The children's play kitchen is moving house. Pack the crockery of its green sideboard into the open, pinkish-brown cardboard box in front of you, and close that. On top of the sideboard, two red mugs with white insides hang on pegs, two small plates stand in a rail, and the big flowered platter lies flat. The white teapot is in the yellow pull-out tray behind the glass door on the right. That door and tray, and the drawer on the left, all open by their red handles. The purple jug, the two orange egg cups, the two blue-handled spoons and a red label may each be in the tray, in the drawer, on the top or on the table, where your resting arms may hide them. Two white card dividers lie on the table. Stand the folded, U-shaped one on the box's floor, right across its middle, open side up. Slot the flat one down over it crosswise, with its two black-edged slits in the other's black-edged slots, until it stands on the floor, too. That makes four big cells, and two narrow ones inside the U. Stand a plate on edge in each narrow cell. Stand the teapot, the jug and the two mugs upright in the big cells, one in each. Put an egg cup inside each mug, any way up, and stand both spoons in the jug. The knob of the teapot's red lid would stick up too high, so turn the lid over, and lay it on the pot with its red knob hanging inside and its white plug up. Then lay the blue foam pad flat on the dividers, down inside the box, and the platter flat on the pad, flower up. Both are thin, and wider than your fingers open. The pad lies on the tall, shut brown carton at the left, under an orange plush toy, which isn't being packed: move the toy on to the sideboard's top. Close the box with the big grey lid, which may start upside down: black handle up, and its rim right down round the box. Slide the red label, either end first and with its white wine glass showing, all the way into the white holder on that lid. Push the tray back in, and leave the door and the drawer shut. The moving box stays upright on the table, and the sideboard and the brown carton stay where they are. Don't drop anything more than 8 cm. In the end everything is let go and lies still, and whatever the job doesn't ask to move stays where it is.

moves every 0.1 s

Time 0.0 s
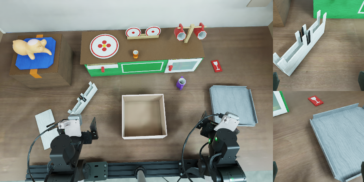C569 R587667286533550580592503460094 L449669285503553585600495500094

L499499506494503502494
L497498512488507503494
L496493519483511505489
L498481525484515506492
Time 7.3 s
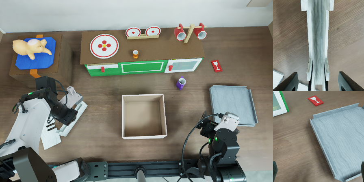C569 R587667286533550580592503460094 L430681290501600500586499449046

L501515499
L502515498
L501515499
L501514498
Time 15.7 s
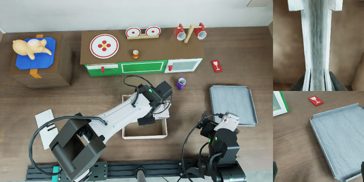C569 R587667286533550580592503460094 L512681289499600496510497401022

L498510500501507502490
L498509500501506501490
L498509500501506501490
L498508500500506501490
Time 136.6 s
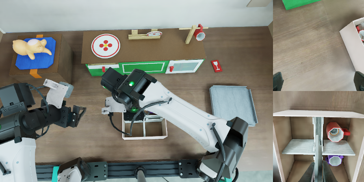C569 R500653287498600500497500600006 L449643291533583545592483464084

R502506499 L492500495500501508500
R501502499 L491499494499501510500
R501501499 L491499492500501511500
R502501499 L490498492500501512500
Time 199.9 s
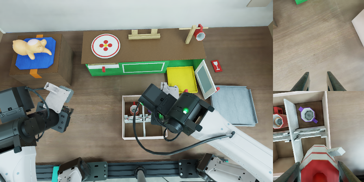C569 R528647283503598522600499491040 L445642288520587545592499461019

R488494485502494503500
R488498486501491504500
R488501483500488503500
R490504490500491503500
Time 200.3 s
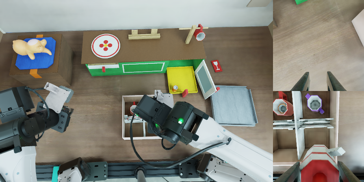C569 R525649279501598521600499498040 L445642288520587545592499461019

R493504496501495502500
R496504499501498501500
R497502500
R497503501
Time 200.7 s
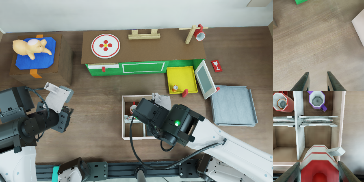C569 R524653277500598520600499502040 L445642288520587545592499461019

R496503501
R497503501501499501500
R497502501
R497499501
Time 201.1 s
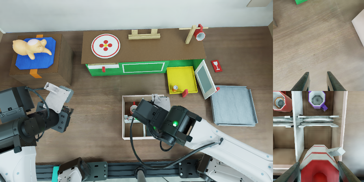C569 R524656277500598520600499502040 L445642288520587545592499461019

R496497501
R496496501
R496496501
R496496501
R496496501
R497496501
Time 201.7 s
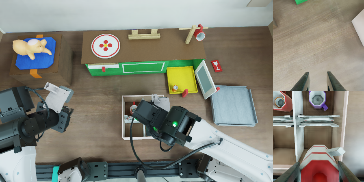C569 R524656277500598520600499502040 L445642288520587545592499461019

R497496502
R497496502
R497496502
R498496502
R498496502
R498496502
R498497501
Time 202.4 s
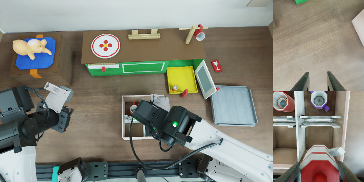C569 R523655277499598520600500503040 L445642288520587545592499461019

hold
hold
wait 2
R500508503
R500517504500501499500
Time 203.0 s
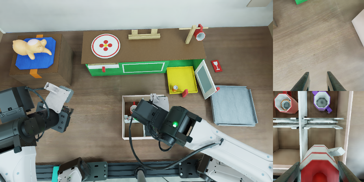C569 R521655278497598522600503503040 L445642288520587545592499461019

R504528502
R511539497498500495500
R512544496497500494500
R512544496497500494500
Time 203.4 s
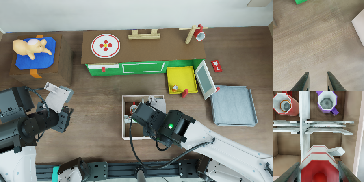C569 R520664279495597523600505503040 L445642288520587545592499461019

R511532496497500494500
R512530496497501494500
R510529497498501495500
R511531497498501495500
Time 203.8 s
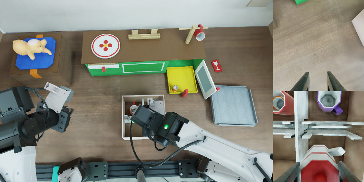C569 R520671279495597523600504504040 L445642288520587545592499461019

R513525496497501494500
R512522497498501495500
R511521497498501495500
R512522497498501495500
